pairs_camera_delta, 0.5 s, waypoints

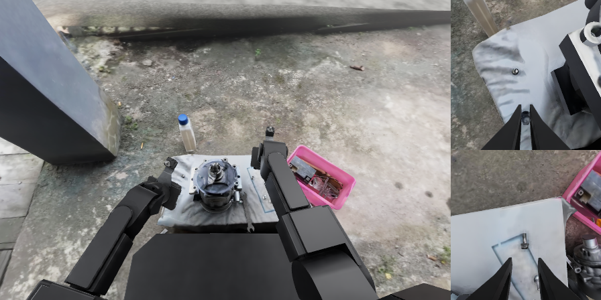R 136 51 718, 3 28 96, 99 13 -7, 29. L -162 119 650, 22 -3 98, 91 36 -19, 9. Base. Camera 934, 1 -50 -87

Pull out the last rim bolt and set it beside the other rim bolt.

R: position x=+0 y=+0 z=+0 rotation rx=+0.0 ry=-0.1 rz=+0.0 grip=-1 | L: position x=-14 y=+22 z=+49 rotation rx=-1.5 ry=-1.5 rz=-1.3 grip=-9 | base forward=+0 left=+0 turn_left=+0.0
